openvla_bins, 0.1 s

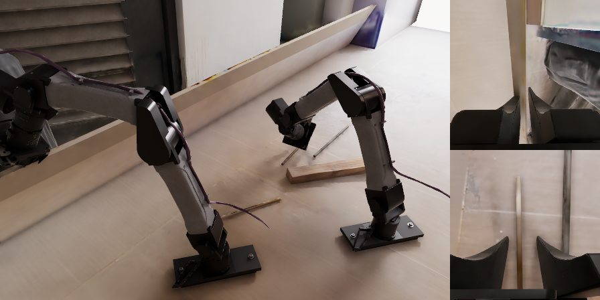R 280 -19 1305, 48 12 87, 80 33 -49, 44. L -459 38 819, -51 71 48, -69 -67 25, 10. Camera 746, 0 -82 -57

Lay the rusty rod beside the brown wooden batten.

128 128 128 128 128 128 129 128 128 128 128 128 128 0
